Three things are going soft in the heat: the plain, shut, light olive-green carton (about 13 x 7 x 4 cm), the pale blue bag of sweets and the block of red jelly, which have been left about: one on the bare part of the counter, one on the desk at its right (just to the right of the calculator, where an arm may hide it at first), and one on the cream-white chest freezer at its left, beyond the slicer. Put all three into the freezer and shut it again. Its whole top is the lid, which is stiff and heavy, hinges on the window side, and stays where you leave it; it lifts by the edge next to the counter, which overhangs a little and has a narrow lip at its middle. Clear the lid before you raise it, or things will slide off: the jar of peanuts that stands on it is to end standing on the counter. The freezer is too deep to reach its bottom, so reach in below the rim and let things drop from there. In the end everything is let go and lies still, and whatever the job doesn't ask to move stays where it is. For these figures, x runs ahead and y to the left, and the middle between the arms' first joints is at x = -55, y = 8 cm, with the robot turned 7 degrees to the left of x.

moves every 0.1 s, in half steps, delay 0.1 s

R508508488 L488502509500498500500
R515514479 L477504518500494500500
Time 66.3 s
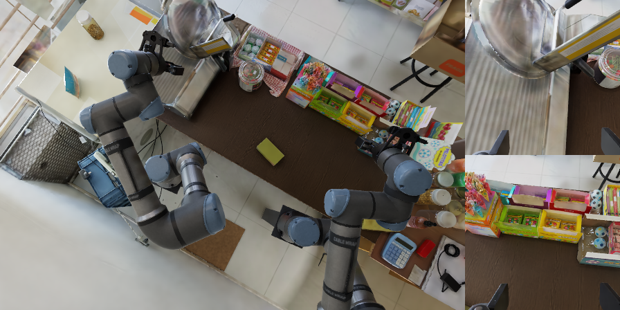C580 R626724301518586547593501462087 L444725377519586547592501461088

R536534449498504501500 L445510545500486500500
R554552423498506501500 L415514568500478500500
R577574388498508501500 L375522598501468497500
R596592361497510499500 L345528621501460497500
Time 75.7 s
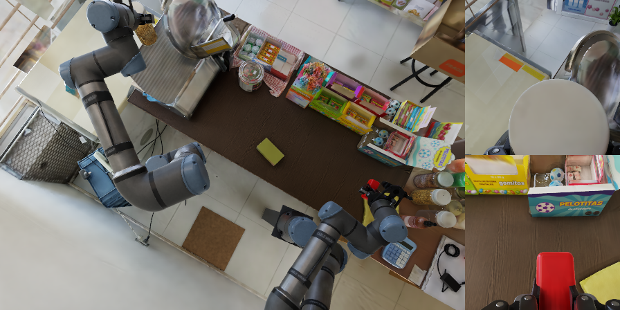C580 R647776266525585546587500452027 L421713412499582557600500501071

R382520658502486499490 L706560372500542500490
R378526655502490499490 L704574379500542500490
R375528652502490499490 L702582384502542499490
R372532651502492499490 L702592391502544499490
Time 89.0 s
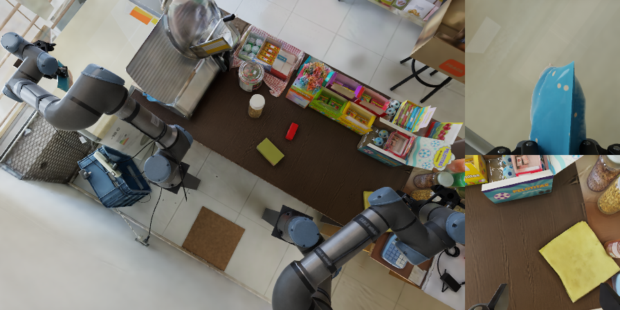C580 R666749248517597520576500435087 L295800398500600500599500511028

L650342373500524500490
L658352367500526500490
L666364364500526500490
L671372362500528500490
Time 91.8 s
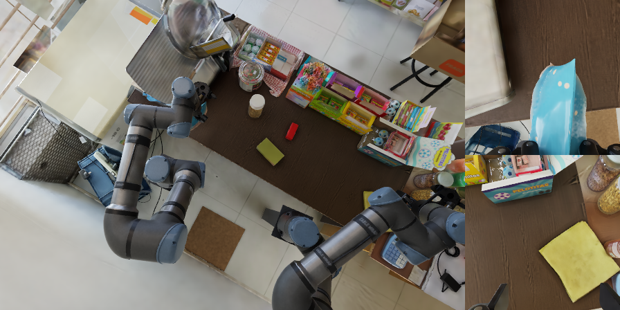C580 R666749248517597520576500435087 L464782342500600500579500439028

L602670497500508500490
L573652495
L547624494
L528600495
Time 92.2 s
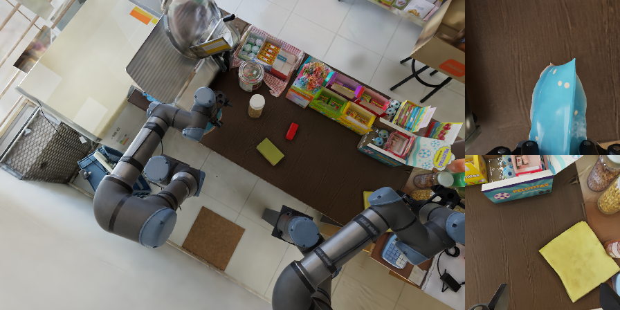C580 R666749248517597520576500435087 L478803343500600499577500436028

L514574497
L507554497
L504536499
L501520497
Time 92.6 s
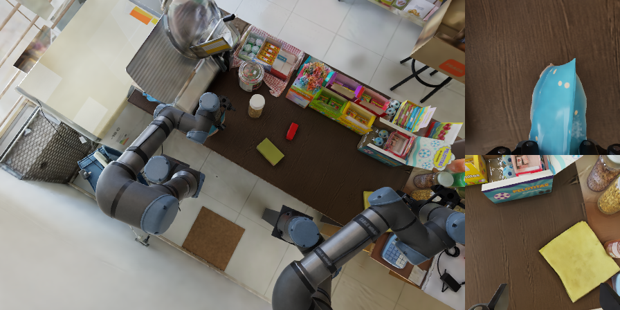C580 R666749248517597520576500435087 L480813342500600500577500436028

L501512497
L499504498
hold
hold
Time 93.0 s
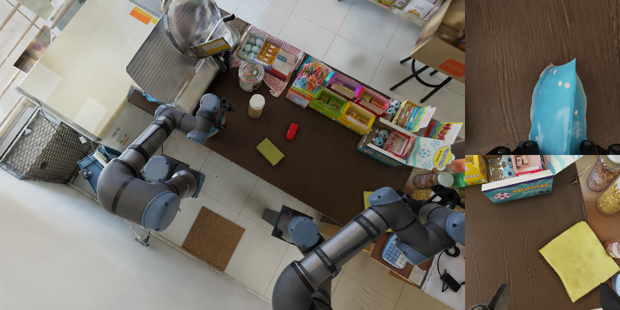C580 R666749248517597520576500435087 L480815342500600499576500436028

hold
L500498500502500499540
L500498500502500499540
L501498502500500500540
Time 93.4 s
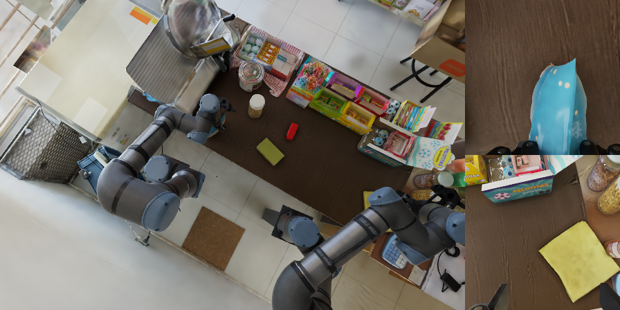C580 R666749248517597520576500435087 L480815342500600500576500436028

L501498502500500500540
L500484500500500500540
L500470500500500500539
L496428501500500500524
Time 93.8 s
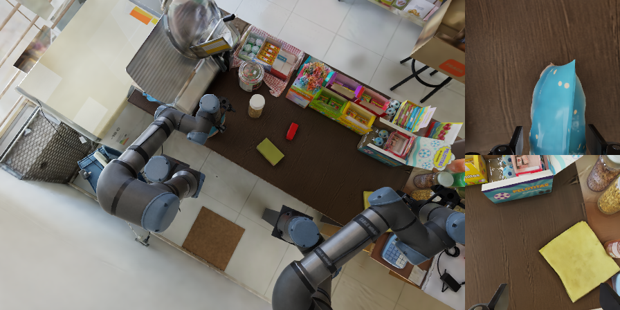C580 R666749248517597520576500435087 L480814342500600500576500436066

L494392500500498500521
L465354499500494500516
L438324494498490501500
L393320490498484501500
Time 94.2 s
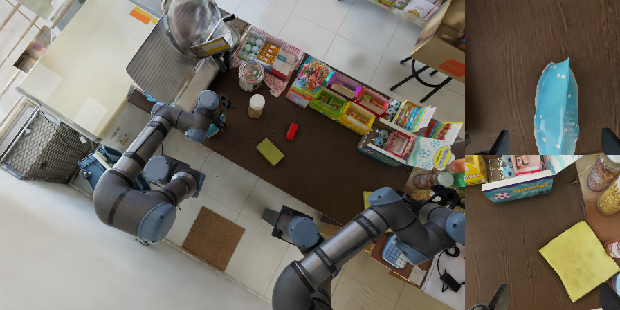C580 R666749248517597520576500435087 L479803342500600500577500436088

L359324486498478501500
L326342484500474500500
L305362484500470500500
L288390486502468499500
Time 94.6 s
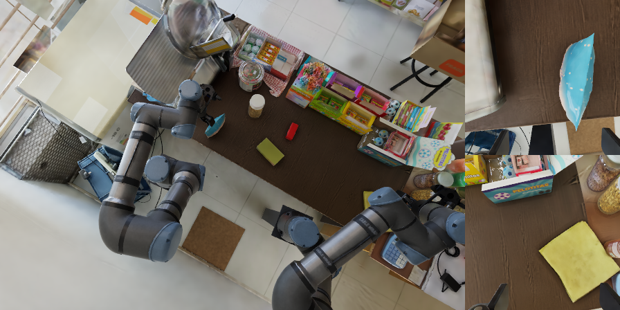C580 R666749248517597520576500435087 L463782342500600499582500443088

L281412489504468499500
L277446495507470497500
L278470499511470496500
L276504504519472493500
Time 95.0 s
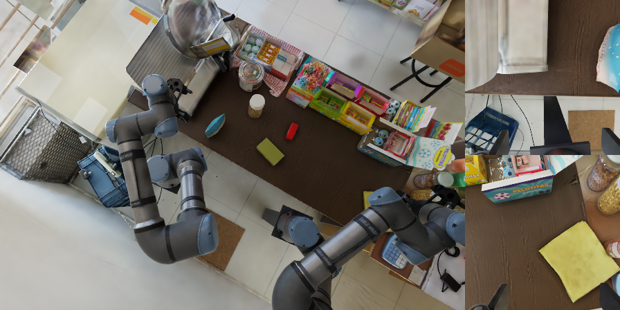C580 R666749248517597520576500435087 L437771341501600501589500454088

L276528508522474491500
L276558508530476488500
L276578508536476488500
L278600503548476485500
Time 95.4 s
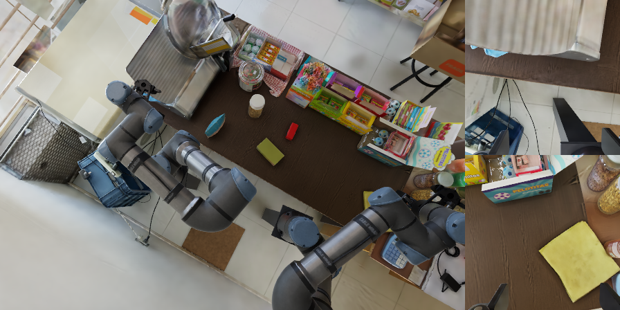C580 R666749248517597520576500435087 L411773343504599510594499465088

L282616497556476484500
L291632487566476483500
L299642480575476483500
L309654472582474485500
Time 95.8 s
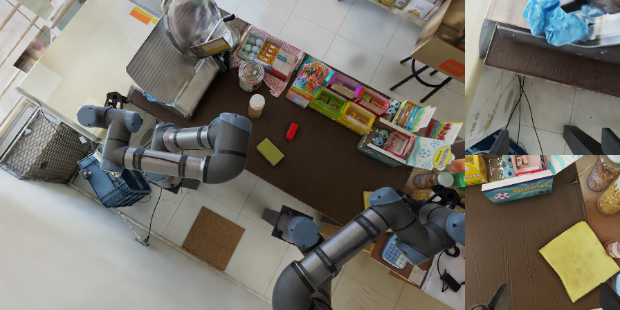C580 R666749248517597520576500435087 L385786343510594531596499474088

L319660466589472487500
L336664465588470489500
L353664465587468492500
L374664468580464495500
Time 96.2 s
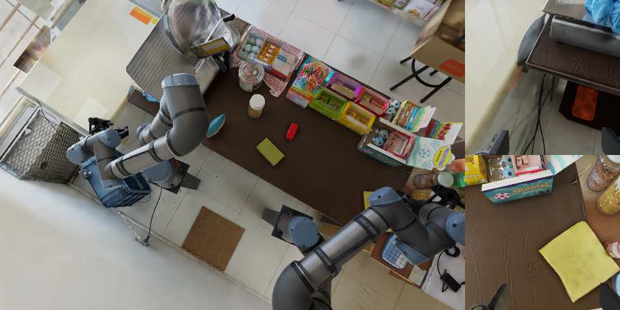C580 R666749248517597520576500435087 L362806340511577563599499484088

L391664474572462498500
L407666481562460499500
L420668486555458502500
L431672495546458503500
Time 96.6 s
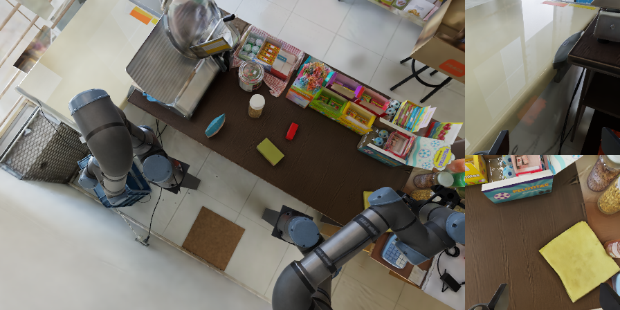C580 R666749248517597520576500435087 L347825336501554584600500499088

L440678500540460504500
L449676507529466504500
L456676513520474503500
L466646513513484501500
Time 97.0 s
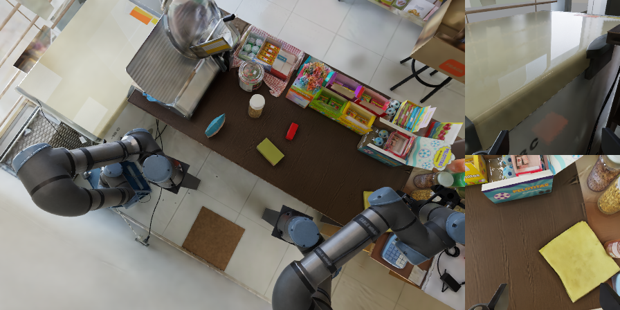C580 R666749248517597520576500435087 L339846336486538591599500515088

L475618514507490502500
L487578511
L493548509
L498526505
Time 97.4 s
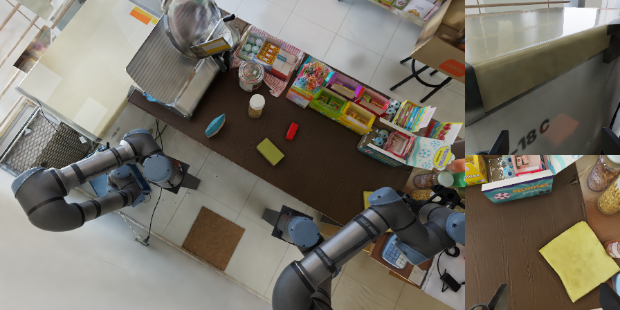C580 R666749248517597520576500435087 L335861337481535592598500521088

L499514503
L501508502
L501504502
hold
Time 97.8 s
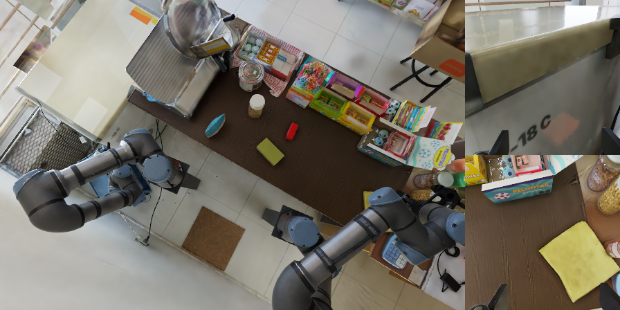C580 R666749248517597520576500435087 L335863337480534592598501521088

hold
hold
hold
hold
L494496502506500500460
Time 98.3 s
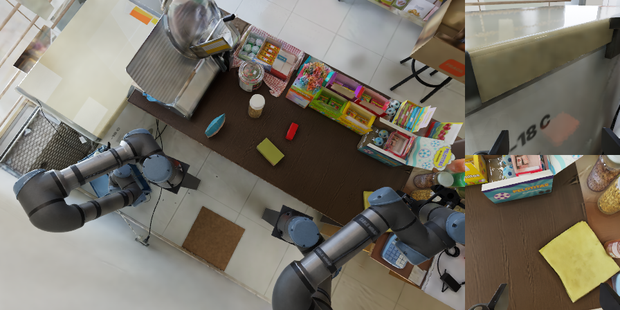C580 R666749248517597520576500435087 L335864338480534592598500521088

L491494506511500502460
L481492512521500505460
L472492517528500506490
L466490524535500508460
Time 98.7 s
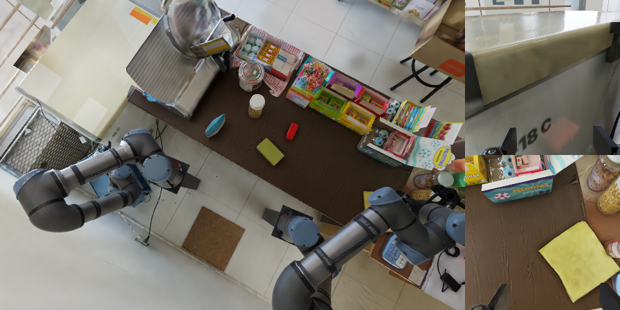C580 R666749248517597520576500435087 L334863338480530593598500521068

L462490528538500509460
L458490529537500507460
L455488528533500507460
L460488524527500504462
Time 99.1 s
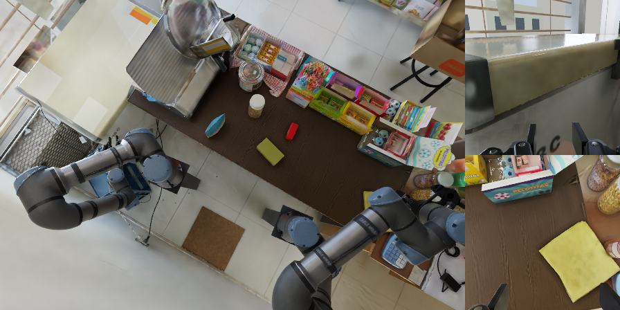C580 R666749248517597520576500435087 L330862342480515597598500521031

L464486523521500505476
L472486517514500503490
L479488512510500503493
L486490508
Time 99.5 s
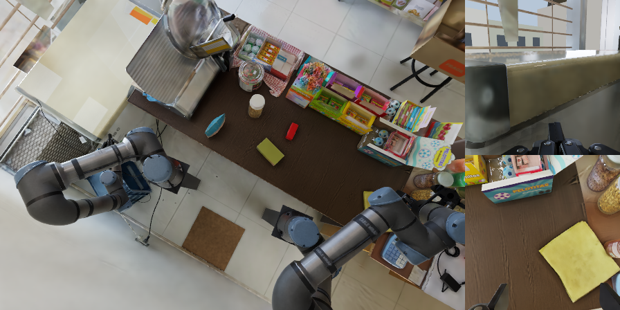C580 R666749248517597520576500435087 L326860344480505598598500520001

L491490506
L494492502
L496494501
L498494501
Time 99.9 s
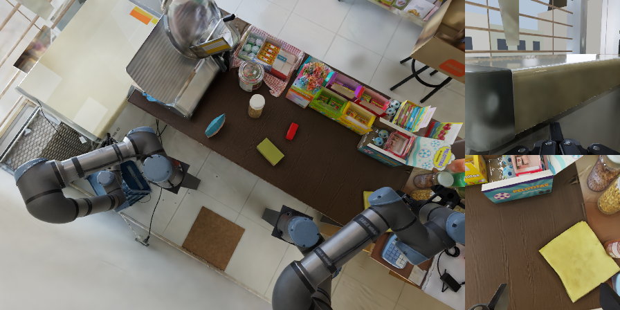C580 R666749248517597520576500435087 L325859345480503598598500520001

L497496499
L499496498
L499496498
hold
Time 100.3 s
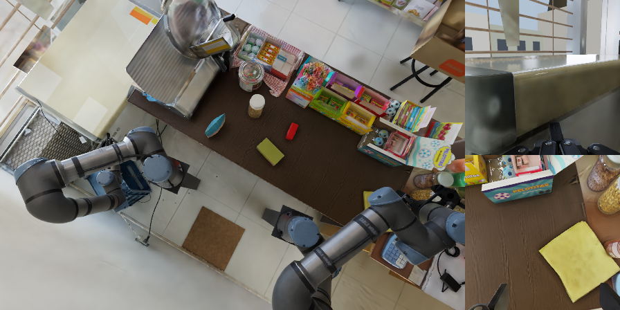C580 R666749248517597520576500435087 L324859345480503598598500520001

L500496500
hold
hold
hold
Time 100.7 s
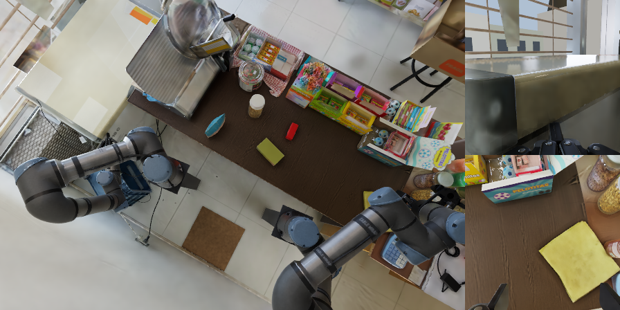C580 R666749248517597520576500435087 L324858345480503598598500520001

L500498500
L500498500
L500496500
L500496500
L500496500
L500496500
L500496500
L501496502
L500496500
hold
L500496500
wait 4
L501496502
L501492502499498498500
L501484502
L500476500499498496500
L501462502498496494500
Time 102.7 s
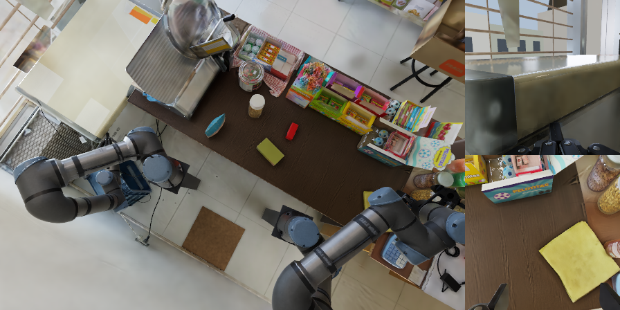C580 R666749248517597520576500435087 L324857345479504598598500521001

L501452502497496493500
L499438503494494491500
L495428504494494490500
L492414507493492488500
